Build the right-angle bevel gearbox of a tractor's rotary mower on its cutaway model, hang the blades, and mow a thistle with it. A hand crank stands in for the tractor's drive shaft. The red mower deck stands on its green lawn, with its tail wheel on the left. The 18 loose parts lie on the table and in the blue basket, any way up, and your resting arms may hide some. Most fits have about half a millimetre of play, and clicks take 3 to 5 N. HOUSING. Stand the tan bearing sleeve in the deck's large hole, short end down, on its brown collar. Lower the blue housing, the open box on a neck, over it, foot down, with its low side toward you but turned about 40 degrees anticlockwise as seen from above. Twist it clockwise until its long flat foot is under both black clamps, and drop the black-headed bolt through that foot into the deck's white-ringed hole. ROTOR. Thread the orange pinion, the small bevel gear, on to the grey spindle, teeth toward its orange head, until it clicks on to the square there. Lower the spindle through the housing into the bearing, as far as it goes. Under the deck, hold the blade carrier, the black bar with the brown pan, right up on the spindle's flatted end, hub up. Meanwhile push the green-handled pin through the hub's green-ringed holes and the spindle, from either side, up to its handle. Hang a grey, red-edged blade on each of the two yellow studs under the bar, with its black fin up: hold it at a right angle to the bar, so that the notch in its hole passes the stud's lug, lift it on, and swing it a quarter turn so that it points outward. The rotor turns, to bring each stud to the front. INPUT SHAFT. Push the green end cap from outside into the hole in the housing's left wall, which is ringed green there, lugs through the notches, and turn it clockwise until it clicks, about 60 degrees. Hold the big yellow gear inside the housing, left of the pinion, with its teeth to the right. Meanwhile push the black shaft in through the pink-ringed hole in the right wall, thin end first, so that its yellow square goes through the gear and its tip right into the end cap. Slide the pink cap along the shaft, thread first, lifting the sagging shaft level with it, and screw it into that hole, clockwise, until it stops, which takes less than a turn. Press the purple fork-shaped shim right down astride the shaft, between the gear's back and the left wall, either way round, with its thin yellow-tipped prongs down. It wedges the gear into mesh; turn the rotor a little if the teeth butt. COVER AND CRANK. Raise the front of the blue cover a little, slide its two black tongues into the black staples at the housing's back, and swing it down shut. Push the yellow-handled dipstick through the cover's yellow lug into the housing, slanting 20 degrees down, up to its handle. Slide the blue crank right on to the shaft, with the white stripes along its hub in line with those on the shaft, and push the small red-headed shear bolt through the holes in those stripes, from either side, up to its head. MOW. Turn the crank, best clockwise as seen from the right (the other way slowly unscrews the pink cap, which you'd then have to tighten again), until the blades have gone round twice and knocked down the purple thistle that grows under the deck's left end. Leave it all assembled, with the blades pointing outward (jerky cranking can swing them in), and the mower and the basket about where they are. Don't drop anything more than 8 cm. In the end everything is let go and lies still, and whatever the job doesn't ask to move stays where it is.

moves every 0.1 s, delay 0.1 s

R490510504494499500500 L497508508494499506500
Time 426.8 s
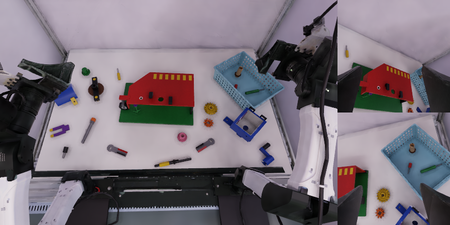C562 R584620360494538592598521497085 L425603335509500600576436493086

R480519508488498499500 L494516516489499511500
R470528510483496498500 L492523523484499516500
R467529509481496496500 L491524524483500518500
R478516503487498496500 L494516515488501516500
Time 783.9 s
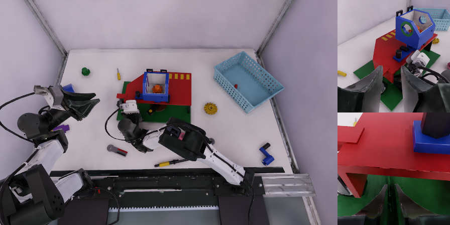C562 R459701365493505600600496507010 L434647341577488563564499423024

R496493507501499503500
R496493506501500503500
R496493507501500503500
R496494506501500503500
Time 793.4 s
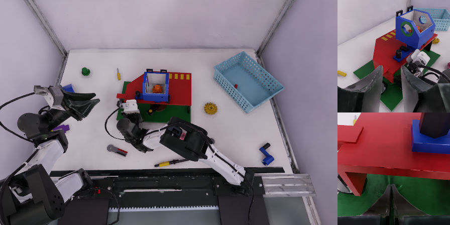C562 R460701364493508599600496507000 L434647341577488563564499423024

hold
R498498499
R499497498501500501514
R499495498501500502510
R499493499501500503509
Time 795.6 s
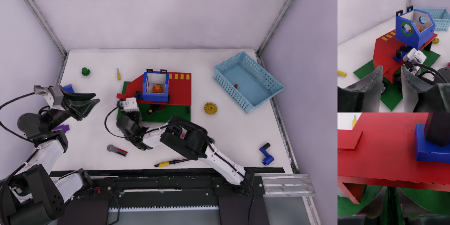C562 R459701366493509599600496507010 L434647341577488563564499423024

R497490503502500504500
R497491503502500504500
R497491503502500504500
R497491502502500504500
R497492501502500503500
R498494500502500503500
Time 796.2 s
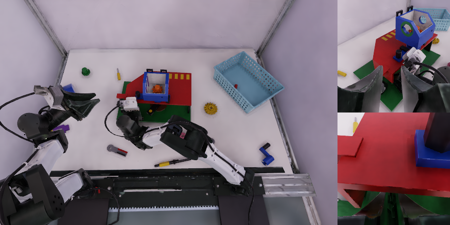C562 R459700367493508599600498507010 L434647341577488563564499423024

R498495500
R499498500
hold
hold
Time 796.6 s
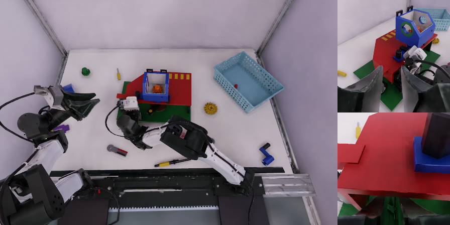C562 R458699367493507600600501507010 L434647341577488563564499423024

hold
hold
hold
hold
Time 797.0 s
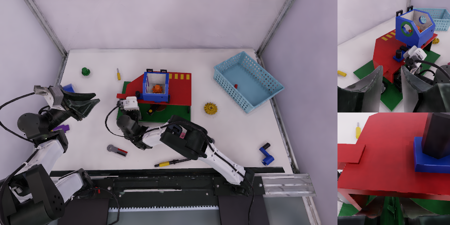C562 R458699367493507600600501507010 L434647341577488563564499423024

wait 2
R501501501
R502503502499501499500
R502504502
R502505502
R502506502498501498500
R503507503498501498500
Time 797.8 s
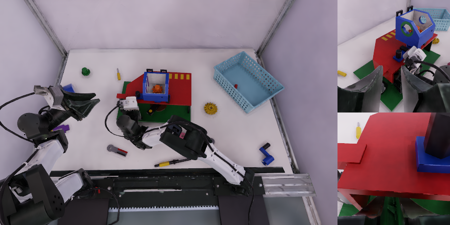C562 R458699367493507600600500507010 L434647341577488563564499423024

R503507503498501498500
R503507503
R503507503
R502507503498501499500
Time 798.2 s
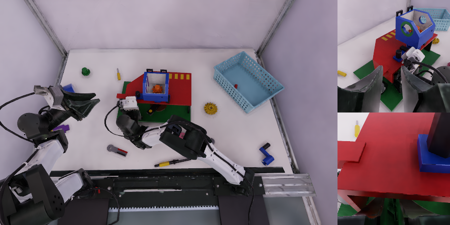C562 R458700368493507600600499507010 L434647341577488563564499423024

R502506502
R502504502
R503504501
R503504501
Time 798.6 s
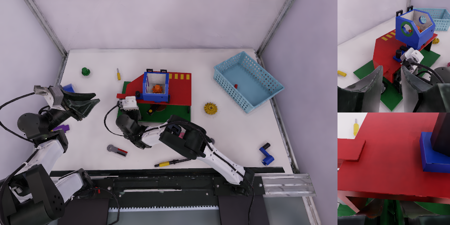C562 R458701368494508599600498507010 L434647341577488563564499423024

R503503501
R502503501
R502502500
hold
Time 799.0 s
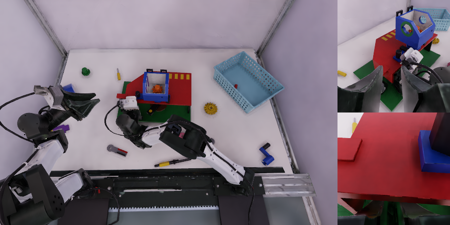C562 R458701368494509599600499506010 L434647341577488563564499423024

hold
hold
R501501500499500499490
R501501500499500499490
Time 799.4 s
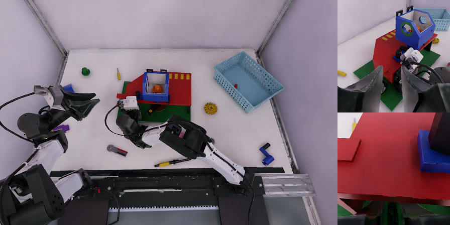C562 R458701368494508599600499506006 L434647341577488563564499423024

R500501499499499499494
R502501499
R501502499
R502502499
R502502499
R501502499
R501502499
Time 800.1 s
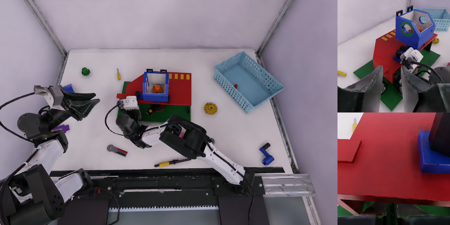C562 R458701368494509599600500506003 L434647341577488563564499423024

R501501499
R502502499
R502502499
R501501499
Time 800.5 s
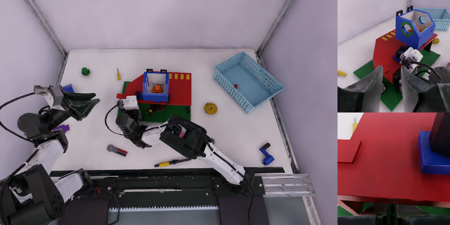C562 R458701368494509599600500506003 L434647341577488563564499423024

R501501499
R502502499
R501501499
R501502499
R502502499
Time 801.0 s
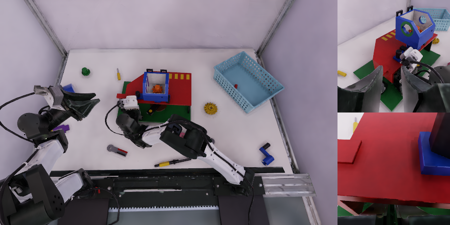C562 R458701368493509599600499507003 L434647341577488563564499423024

R501501499
R502502499
R501499500
R501498500501501500498
R501496501
R501494501
R501492501501501501498
R500490501
R500489501502501502498
R500487501502501502498
R500487501502501502498
R500487501502502502498
R500487501502502502498
R500487502502502502498
R500487502502502502498
R501487502502502502498
R500487502502502502498
R500488502502502502498
R500486502502502503498
R499484502502502503498
R499483502502502503498
R499481502503502504498
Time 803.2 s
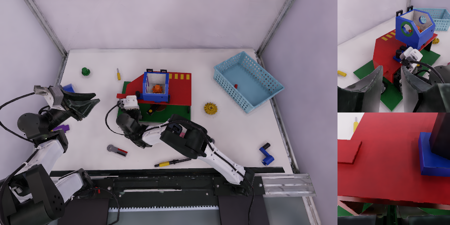C562 R458701368492510599600499508003 L434647341577488563564499423024

R498480503503502504498
R498478503503502505498
R498478503503502505498
R498478503503502505498
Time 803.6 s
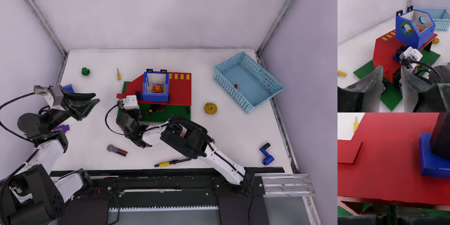C562 R458701368492510599600499508003 L434647341577488563564499423024

R498479503503502505498
R498479503503502505498
R498479503503502505498
R498479503503502505498
R498479503503502505498
R498479503503502506498
R498478503504502506498
R497476504504502507498
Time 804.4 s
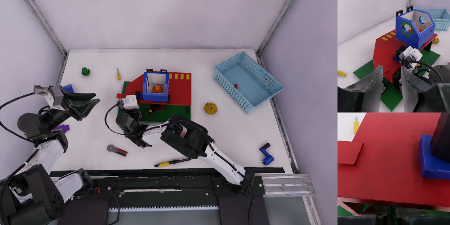C562 R458701368492510599600498508003 L434647341577488563564499423024

R496474504504502507498
R496473504504502507498
R495471504505502508498
R494469504505502509498
R495470505505502509498
R495470505505502509498
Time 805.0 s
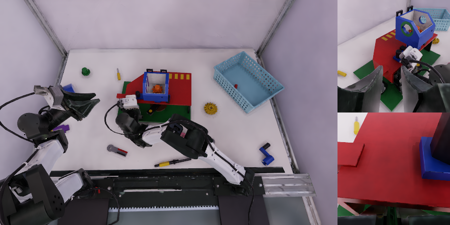C562 R458700368492510599600498508003 L434647341577488563564499423024

R495470505505503509498
R494471504505502509498
R495471505505502509498
R495471505505502509498
R495473505505502509498
R494476505504501509498
R494480506504500508498
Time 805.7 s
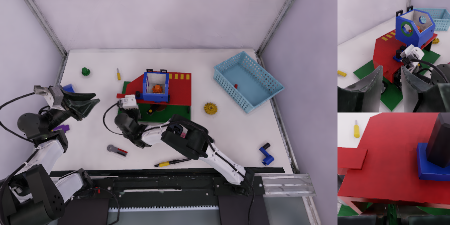C562 R458698367495509599600498506003 L434647341577488563564499423024

R493482507503499508498
R493482507503499508498
R493483507503499508498
R493483507503498508498
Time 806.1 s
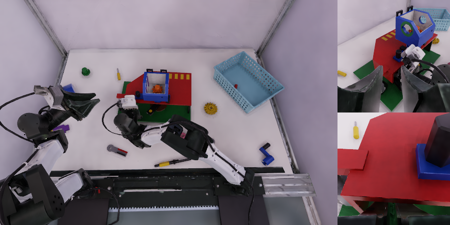C562 R458698367495509600600497505003 L434647341577488563564499423024

R493483507503498508498
R493484507503498508498
R494483506503498508498
R494483504503498507498
R495483502503498506498
R496482501502498506498
R496482500502498505498
R497482498502498504498
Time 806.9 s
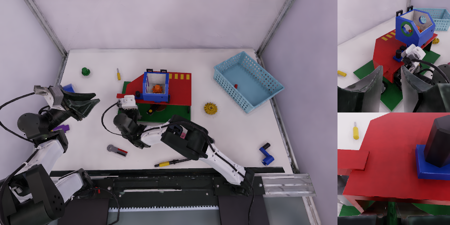C562 R458697367496508600600497504003 L434647341577488563564499423024

R497484498502498504498
R498484497502497504498
R499485496501497503498
R499486495501497503498
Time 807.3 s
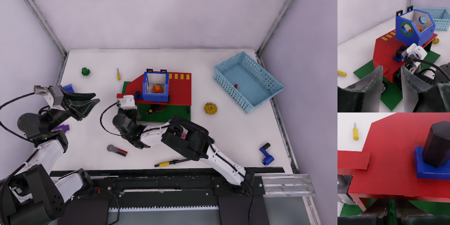C562 R458696366496508600600496504003 L434647341577488563564499423024

R499487497501497503498
R499489498501497504498
R499491500502497505499
R499491501502497505499
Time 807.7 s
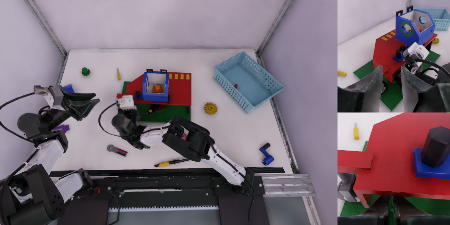C562 R458695365496509600600494504002 L434647341577488563564499423024

R499491501501497505499
R499492501501498505499
R500503500
R501504501
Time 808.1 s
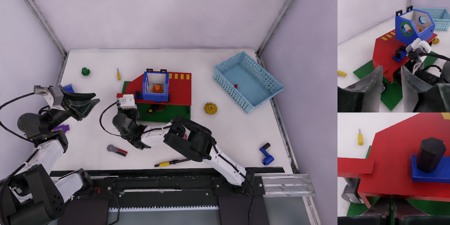C562 R458691364495507600600498505000 L434647341577488563564499423024

R500500500500500500500
hold
hold
hold
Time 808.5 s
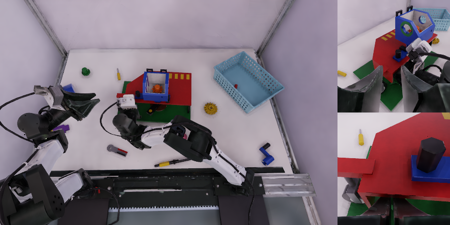C562 R458691364494507600600499506000 L434647341577488563564499423024

R501502497
R502504493
R502501490
R502500488501501501500
R503503489
R503508490499501499500
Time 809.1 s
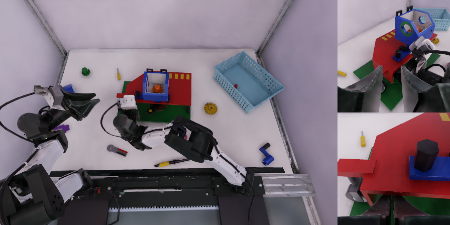C562 R458689363494505600600502506000 L434647341577488563564499423024

R504512491498501497500
R504515491497500496500
R505516490497500495500
R505518489497500494500
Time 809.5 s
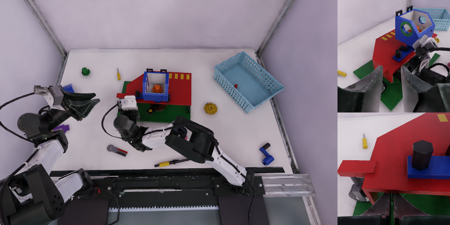C562 R458688362493505600600505506000 L434647341577488563564499423024

R504519490497500494500
R504520492497500494500
R503521492497501493500
R503521493497501493500
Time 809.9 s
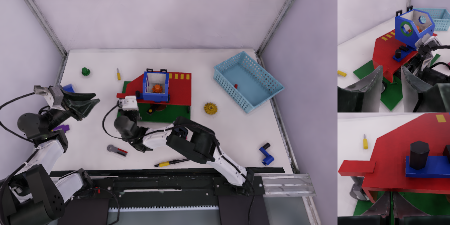C562 R458687361493504600600505507000 L434647341577488563564499423024

R503521493497501493500
R503521493497500493500
R503521493497500493500
R503521493497500493500
R503521494497500493500
R503520496497500493500
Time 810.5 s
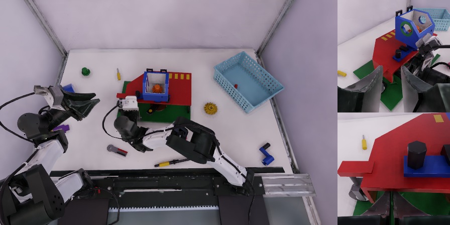C562 R459687361495504600600506505000 L434647341577488563564499423024

R502520496497499493500
R501520496497498493500
R500519496497498494500
R498516497498498495500
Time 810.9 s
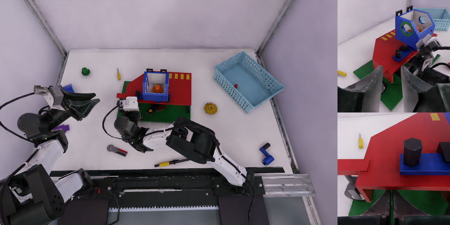C562 R461689361496505600600503504000 L434647341577488563564499423024

R497512498498498497500
R497510498499498498500
R497509499
R498508500
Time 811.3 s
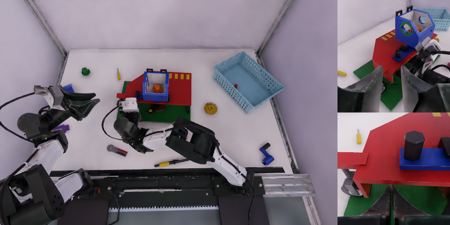C562 R460691360496507600600500504000 L434647341577488563564499423024

R498505500
hold
R499497501
R499496501
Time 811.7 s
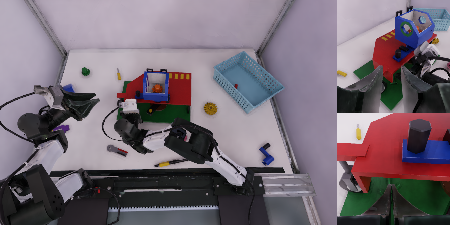C562 R460693360495507600600499506000 L434647341577488563564499423024

R499496501
R499496501
R500496501
R500496501
R499496500
R500497500
R500497500
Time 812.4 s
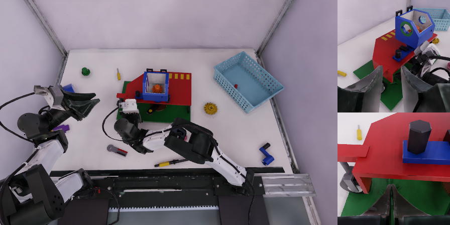C562 R460693360494507600600500506000 L434647341577488563564499423024

R500498500
R499498505500500501514
R497498509500499501510
R497500513500499500509
R497501515500499499500
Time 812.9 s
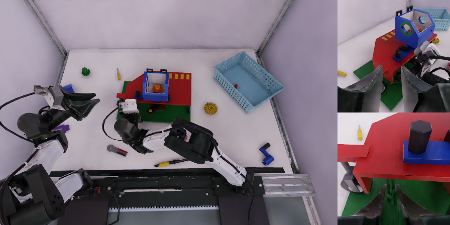C562 R459692360493507600600500507011 L434647341577488563564499423024

R497503516
R499507516500500497500
R499509514
R499509512
